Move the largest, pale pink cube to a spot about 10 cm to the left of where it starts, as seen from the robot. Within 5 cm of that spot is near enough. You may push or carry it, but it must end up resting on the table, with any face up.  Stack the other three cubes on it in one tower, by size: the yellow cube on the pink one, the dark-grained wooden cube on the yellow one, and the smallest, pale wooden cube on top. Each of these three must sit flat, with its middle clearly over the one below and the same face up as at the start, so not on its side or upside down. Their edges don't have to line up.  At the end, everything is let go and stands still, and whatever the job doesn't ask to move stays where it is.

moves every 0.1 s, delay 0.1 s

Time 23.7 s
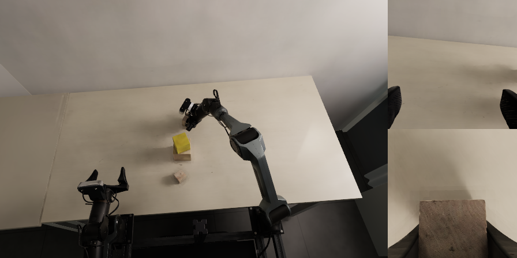C560 R493750402457588518543502590049 L420708323495523597599492507100

R496477500
R495452496
R495429492
R494414482
R493411472
R491423455
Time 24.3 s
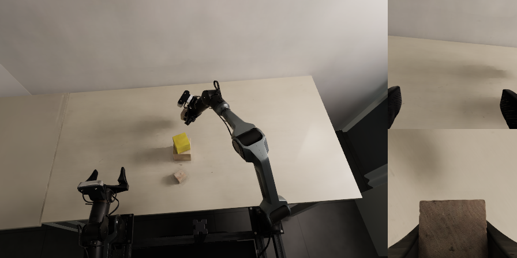C560 R492731400456588519543502590049 L420708323495523597599492507100

R489435443
R487455430
R487471423
R489486429
R490493439
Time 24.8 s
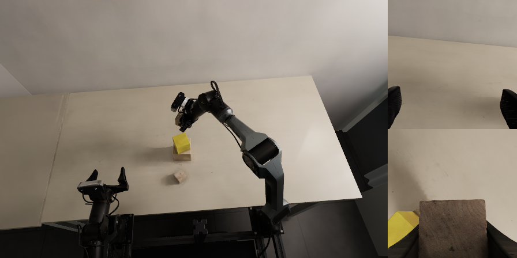C560 R488710376457588518542502591049 L420708323495523597599492507100

R493497459
R495498473
R498497487
R499496495
R500495498
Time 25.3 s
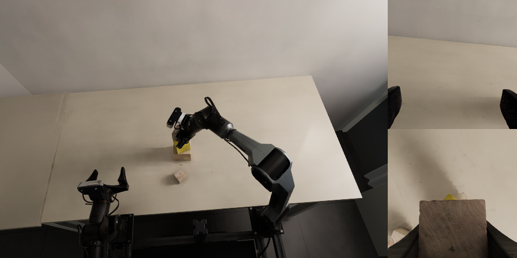C560 R486710361457589518542502591049 L420708323495523597599492507100

R500494499
R500494499
R500494499
R500494499
R500494499
R500494499
R500495499
R500497499
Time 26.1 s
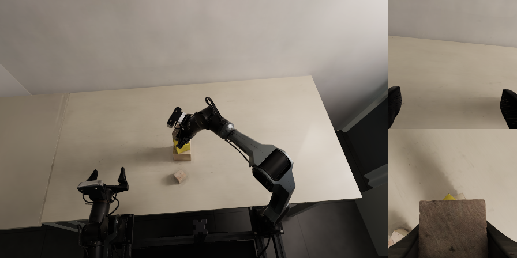C560 R486709361457588519543501590049 L420708323495523597599492507100

hold
hold
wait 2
R499508500
R500515500
R500520500
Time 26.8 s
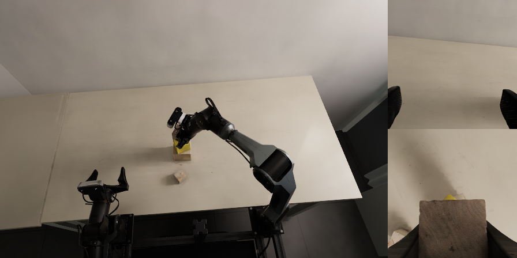C560 R486710361457588520543501590049 L420708323495523597599492507100

R499521500
R498517500
R497514500
R498510499
R498509499
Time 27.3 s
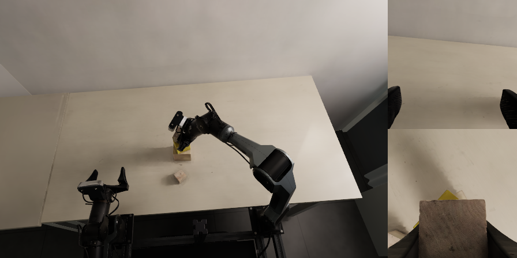C560 R487715361456587521543500590049 L420708323495523597599492507100

R498507499498499499528
R498506499498499499528
R498506499498500499520
R498506499
R499506500
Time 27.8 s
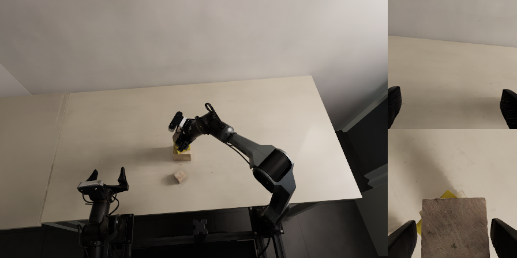C560 R486715361456587521543500590075 L420708323495523597599492507100

R499506500
R499507500
R504498498
R508489496
R514477492
R519466488
R519471481
R517481474499502499500
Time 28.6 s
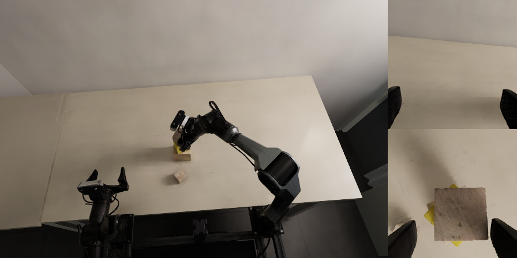C560 R489708358456587520542500591075 L420708323495523597599492507100

R512501461498507499500
R509518450497511498500
R503527451498514499500
R500528458499515500500
R498528466500516500500
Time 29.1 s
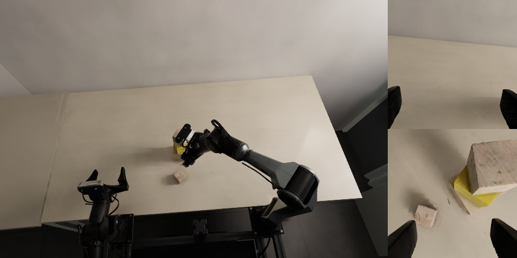C560 R494709341459588525553501585075 L420708323495523597599492507100

R497528470500515500500
R496529474500514500500
R496531477500514500500
R495533480500513500500
R494538482500513499500
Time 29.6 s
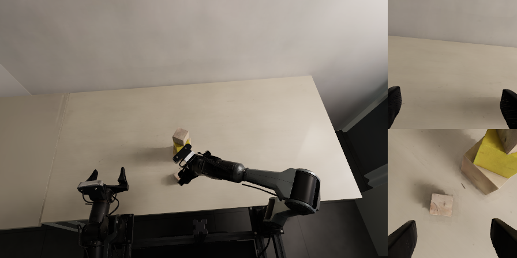C560 R493719329464588532567500574075 L420708323495523597599492507100

R493541489500511498500
R493540494500510498500
R494533500500507498500
R496527504500505498500
R499518504500502497500
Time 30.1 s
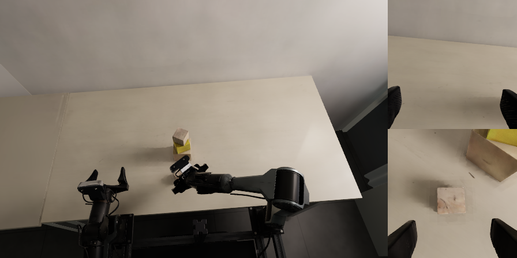C560 R490731324468587538577500563075 L420708323495523597599492507100

R502512502500501497500
R504509501500500497500
R504508501500500497500
R504508501500500497500
R504508501500500497500
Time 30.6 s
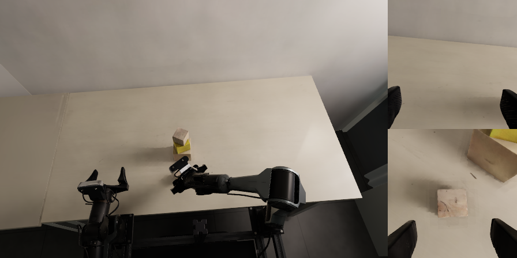C560 R489734325469587539578501562075 L420708323495523597599492507100

R504508501500500497500
R504508501500501497500
R504507501500501497500
R504507501500500496500
R504508501500500496500
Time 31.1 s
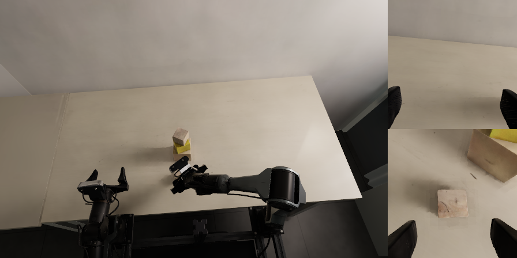C560 R489734325468587539578501562075 L420708323495523597599492507100

R504508501500500496500
R504508501500500496500
R504507501500500496500
R504507501500500496500
R504508501500500496500
R504508501500500496500
R504507501500500496500
R504507501500500496500
R504508501500500496500
R504508501500501496500
R504507501499501496500
R504507501499501497500
R504507502500500497500
R504507502500500497500
R504507501500500497500
R501515504500500496500
R497524507500499496500
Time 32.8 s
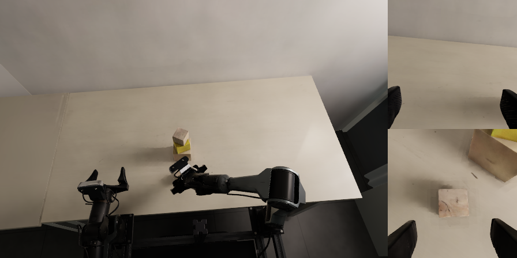C560 R489734324468587538578501563075 L420708323495523597599492507100

R493535512500499497500
R490540517
R491537517
R493533516
R494522513
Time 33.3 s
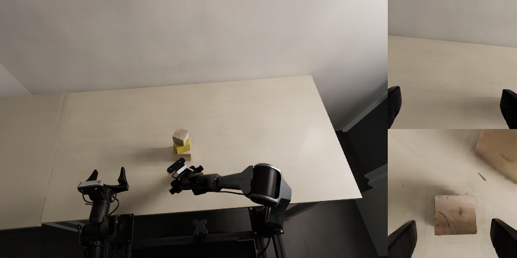C560 R486745327469587537577500564075 L420708323495523597599492507100

R495516511
R498509508500501498460
R499506506500501498460
R501505505500501498462
R502505505501501498481
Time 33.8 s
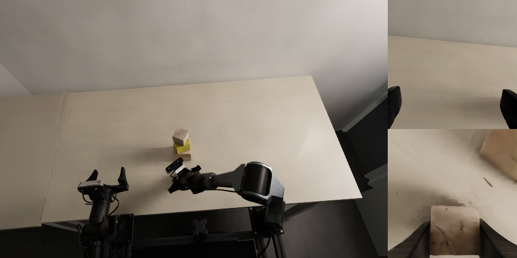C560 R484750330469587537577500564042 L420708323495523597599492507100

R502506505501501498484
R502505505500501498484
R503505504500501498484
R503499504
R503492504
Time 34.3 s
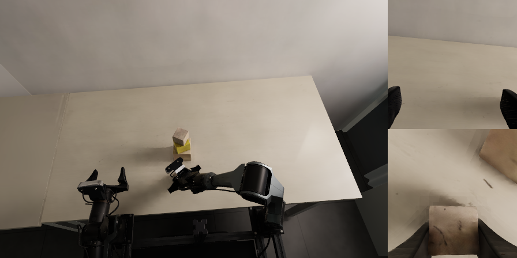C560 R484750330469587537576500564040 L420708323495523597599492507100

R501471505
R499450506
R496431508
R495423509500502497490
R494421513500501497490
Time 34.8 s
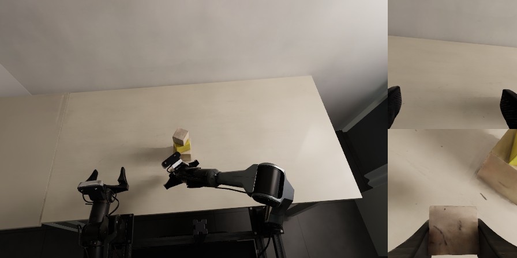C560 R481734331467587538577501564040 L420708323495523597599492507100

R495422517499501496490
R497430526499501497490
R500436533498501496490
R509455543498500496490
R516473550498500496490
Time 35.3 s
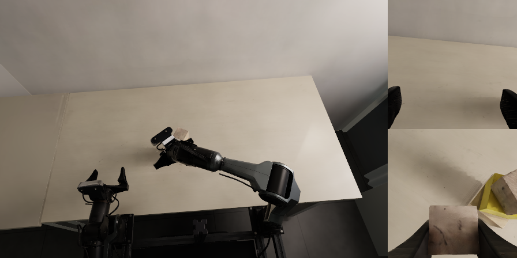C560 R476704338467586539577501564040 L420708323495523597599492507100

R524494551498500495490
R529504549497500496490
R525508535497499496490
R520507523498499497490
R510506511
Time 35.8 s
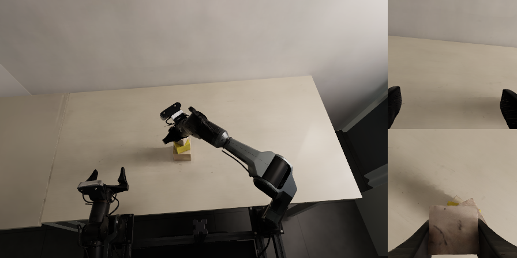C560 R485697359469587538578500563040 L420708323495523597599492507100

R504505504
R501505501
R501505501
R501505501
R501505501
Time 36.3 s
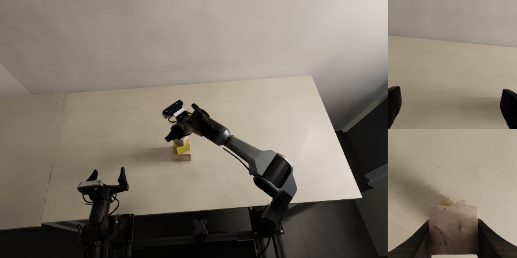C560 R486697361469587538577499564040 L420708323495523597599492507100

R501504501
R501504501
R501503501
R501502500
R500502500
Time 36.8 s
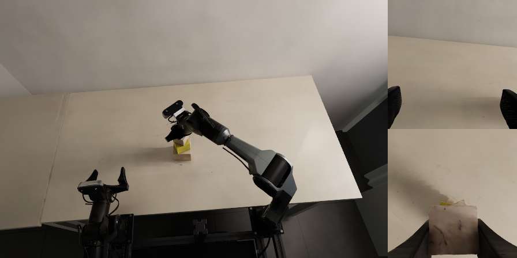C560 R486697361470588537577499564040 L420708323495523597599492507100

R500502500
R500502500
R500502500
hold
hold
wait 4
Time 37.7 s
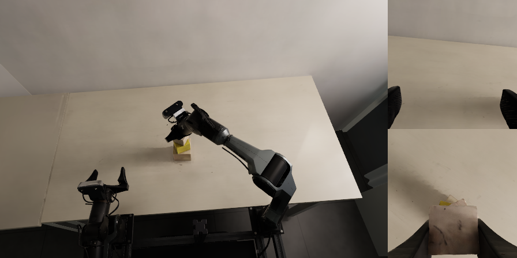C560 R486698361470588537577499564040 L420708323495523597599492507100

R501504500
R502510499
R501515499
R501517499
R500512500
R499508501
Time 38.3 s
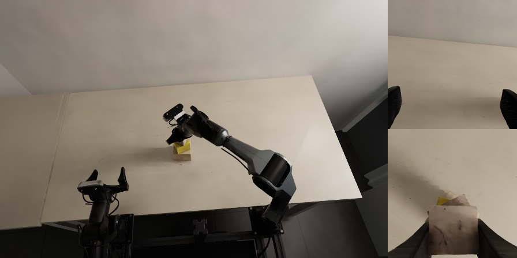C560 R486702360472589536577499564040 L420708323495523597599492507100

R500504500
R501504499
R502504500500500500526
R502504500500500500526
R501504500500500500520
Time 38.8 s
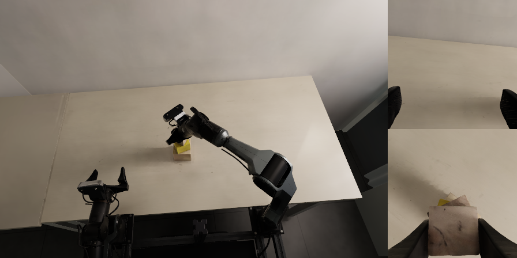C560 R486703361470588536577500564054 L420708323495523597599492507100

R501503500
R501502500
R501502500
R501502500
R503495496
R506487493
R511475487
R515465481
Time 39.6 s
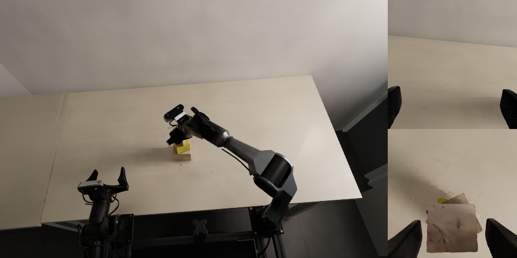C560 R487702360471588536577499564065 L420708323495523597599492507100

R520466472502500502534
R524472466505500504534
R526484463506500505521
R525493466507500505500
R518497476507500504500
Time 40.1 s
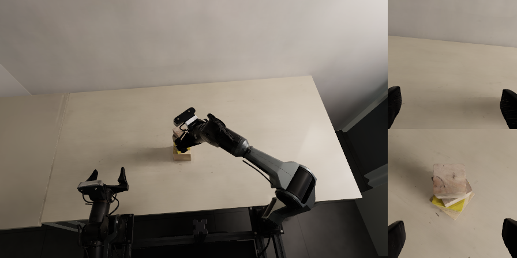C560 R497692349468586539577500563098 L420708323495523597599492507100

R512498484506500503500
R506498492504499502500
R502498497503499502500
R500498499
R500498499
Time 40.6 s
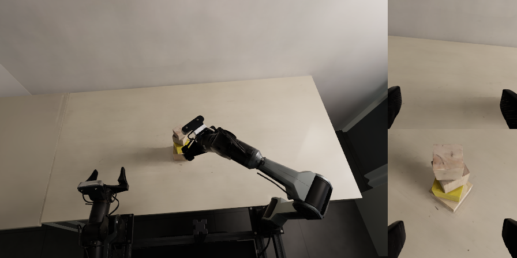C560 R501692344465583543578500563098 L420708323495523597599492507100

R500498499
hold
hold
hold
hold
hold
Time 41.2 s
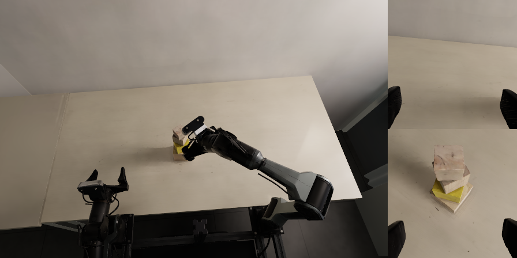C560 R501691343464583544577500563098 L420708323495523597599492507100

hold
hold
hold
hold
hold
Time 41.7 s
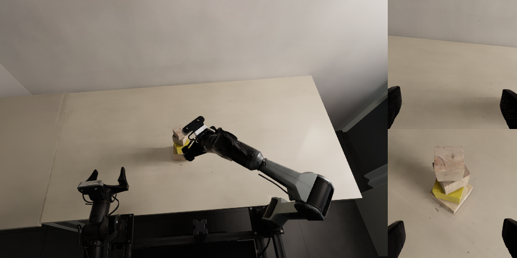C560 R501691343464582544577499564098 L420708323495523597599492507100

hold
hold
hold
hold
hold
